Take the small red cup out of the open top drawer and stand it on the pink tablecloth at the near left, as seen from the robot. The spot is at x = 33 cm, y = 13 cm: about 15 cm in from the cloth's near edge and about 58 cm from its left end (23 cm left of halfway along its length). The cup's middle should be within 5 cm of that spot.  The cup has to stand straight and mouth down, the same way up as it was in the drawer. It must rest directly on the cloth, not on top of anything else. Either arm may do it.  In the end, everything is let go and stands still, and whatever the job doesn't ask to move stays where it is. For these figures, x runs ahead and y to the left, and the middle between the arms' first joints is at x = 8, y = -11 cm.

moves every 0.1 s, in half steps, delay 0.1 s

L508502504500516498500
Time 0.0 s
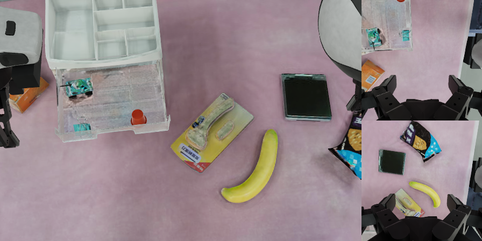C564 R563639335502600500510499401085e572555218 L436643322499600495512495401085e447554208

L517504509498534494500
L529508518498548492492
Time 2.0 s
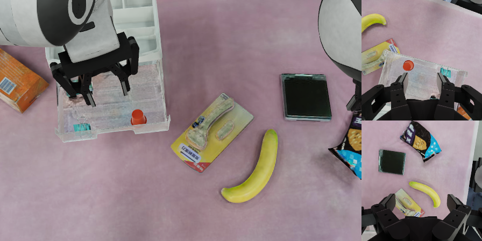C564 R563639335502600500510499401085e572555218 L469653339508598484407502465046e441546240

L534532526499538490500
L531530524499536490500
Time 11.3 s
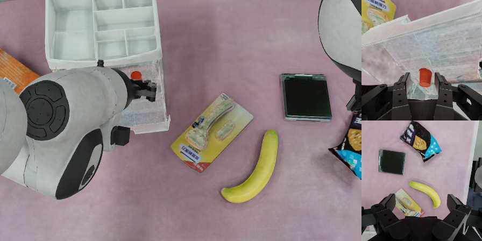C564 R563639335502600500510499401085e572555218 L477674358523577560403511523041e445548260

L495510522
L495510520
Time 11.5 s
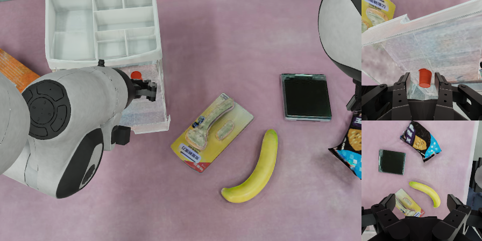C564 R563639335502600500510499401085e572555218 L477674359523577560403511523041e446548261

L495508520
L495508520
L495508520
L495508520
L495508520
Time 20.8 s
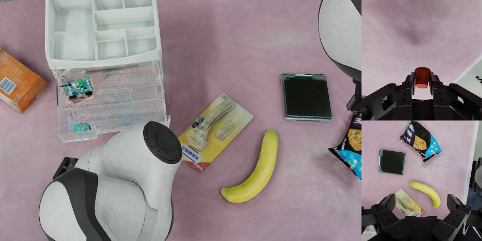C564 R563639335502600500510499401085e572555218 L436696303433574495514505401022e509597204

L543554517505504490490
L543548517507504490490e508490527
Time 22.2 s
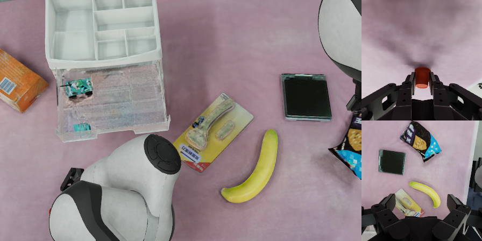C564 R563639335502600500510499401085e572555218 L437707303435576494516505401022e514599212

L537506522504508496490
L537506522504508496490
L537506522504508496490
L537506522504508496490
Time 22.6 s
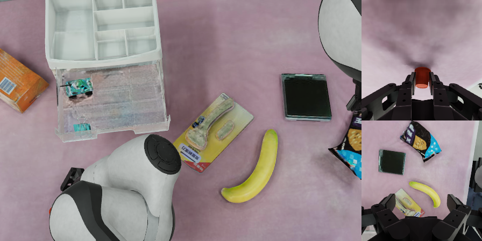C564 R563639335502600500510499401085e572555218 L437708303435576494516505401022e514600212

L533504520504508496490
L521502513504506496490
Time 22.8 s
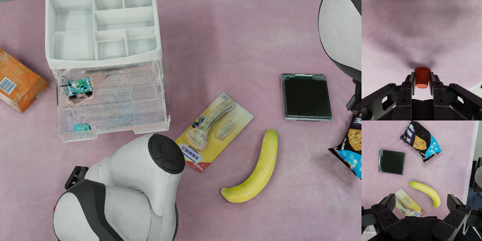C564 R563639335502600500510499401085e572555218 L439708304435576495514506401022e514600212

L510500505
hold
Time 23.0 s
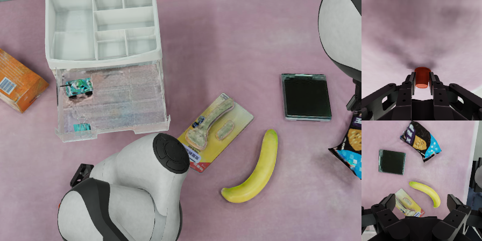C564 R563639335502600500510499401085e572555218 L441708306436577497513506401022e514600212

hold
hold
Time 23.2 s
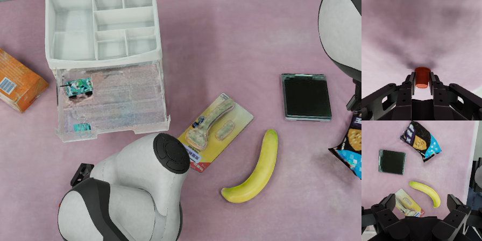C564 R563639335502600500510499401085e572555218 L441708306436577497513507401022e514600212

hold
L502500496
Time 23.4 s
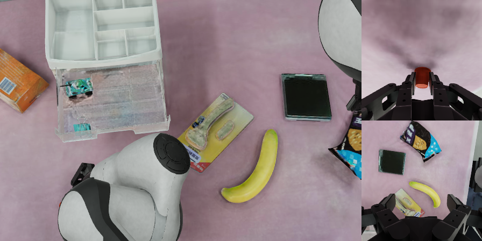C564 R563639335502600500510499401085e572555218 L441708306436577498512507401022e514600212

L500500496
L498500496
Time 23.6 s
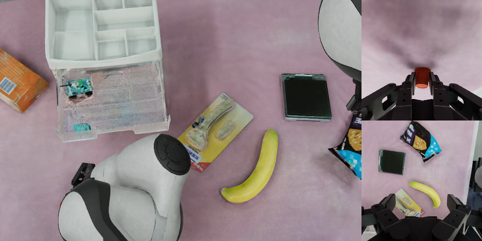C564 R563639335502600500510499401085e572555218 L442708306436577498512507401022e514600212

L498500496
L498500496
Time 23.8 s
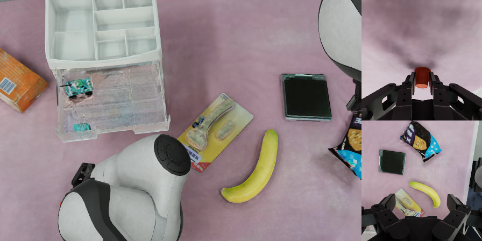C564 R563639335502600500510499401085e572555218 L441708306436577498512507401022e514600211

L500500494
L500500496
L500500496500498500528
L500500496500498500528
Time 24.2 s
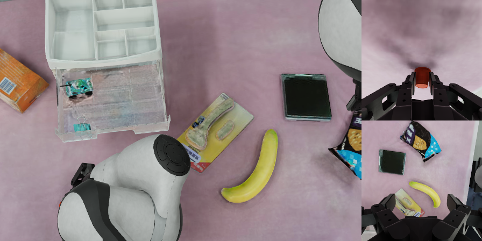C564 R563639335502600500510499401085e572555218 L441708306436577498512508401022e514600211

L500500496500498500528
L500500496500498500520
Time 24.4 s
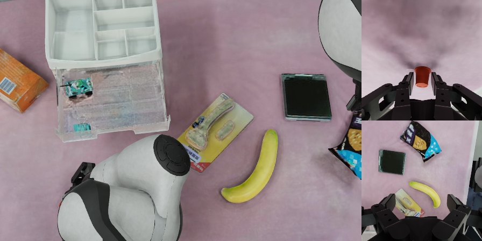C564 R563639335502600500510499401085e572555218 L441708306436577498512508401035e514600211

L500500496500498500511
L500500496
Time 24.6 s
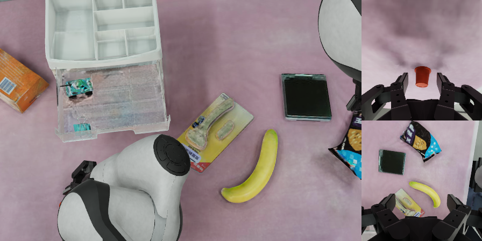C564 R563639335502600500510499401085e572555218 L441708306436577498512508401049e514600211

L502500496
L502500496
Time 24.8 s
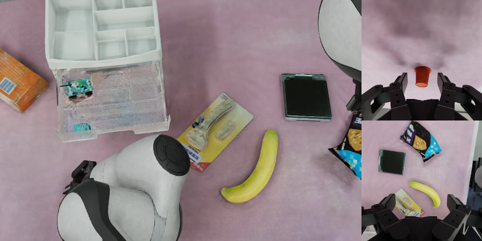C564 R563639335502600500510499401085e572555218 L441708306436577498512508401050e514600211

L502502496
L502502496
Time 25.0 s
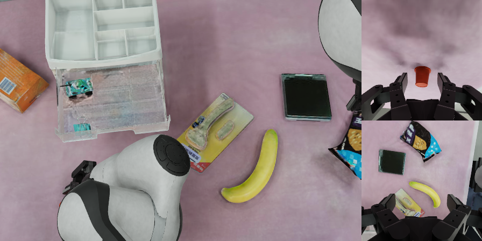C564 R563639335502600500510499401085e572555218 L441708306436577498512508401050e514599211

L502500496
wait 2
L500476496
L500452498
L500416500
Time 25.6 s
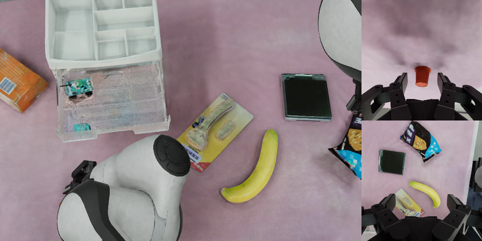C564 R563639335502600500510499401085e572555218 L441707306436577499512508401050e513599210

L502392500
L502414496
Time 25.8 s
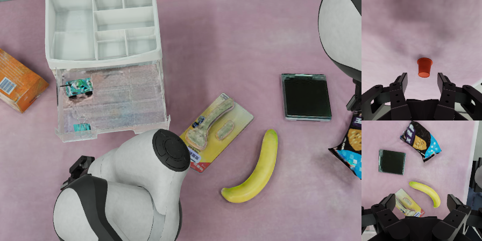C564 R563639335502600500510499401085e572555218 L441701307436577499512508401050e511597207

L500446496
L496474496
